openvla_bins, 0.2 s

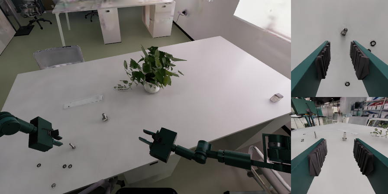R -11 209 755, -88 -25 41, 47 -67 58, 42. L -482 247 774, 23 55 80, 44 67 -59, 30. Base. Camera 853, 0 -66 -75

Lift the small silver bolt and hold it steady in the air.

128 128 128 128 128 128 134 125 142 134 126 129 130 96 128 128 128
